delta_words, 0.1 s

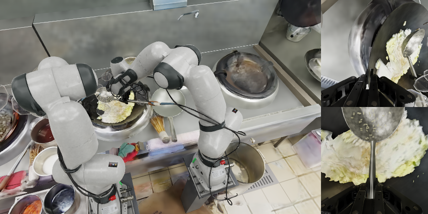R -222 1003 829, 2 100 0, 31 -1 95, 19. L -427 995 672, 28 86 42, 49 -51 71, 9. Camera 1184, 1 79 62, 100 -1 0

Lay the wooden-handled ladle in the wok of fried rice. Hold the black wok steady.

R left 10 down 13 ccw 1 tipleft 1 close 19 L right 0 tipaway 0 close 9
